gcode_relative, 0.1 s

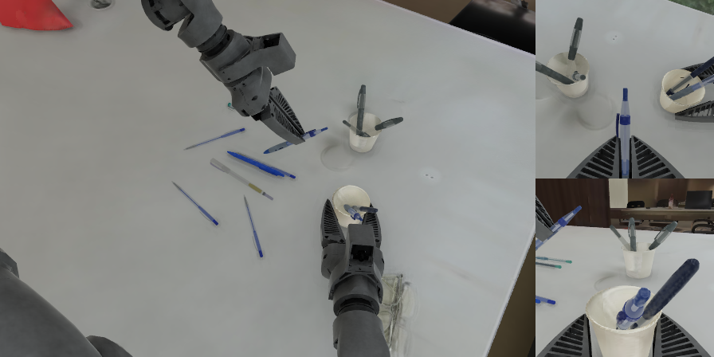R 527 -205 30, 82 48 -31, 50 -87 0, 67. L 563 -61 112, 24 -53 -81, -88 -48 5, 8. Camera 18 -372 825, 49 34 -81, 57 -82 0

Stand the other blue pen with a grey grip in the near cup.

T1 G91 G1 X0.0 Y0.0 Z0.0 A0.0 B0.0 C0.0 S65.9
T2 G91 G1 X-1.2 Y-7.8 Z4.5 A-3.8 B-0.8 C1.7 S4.3
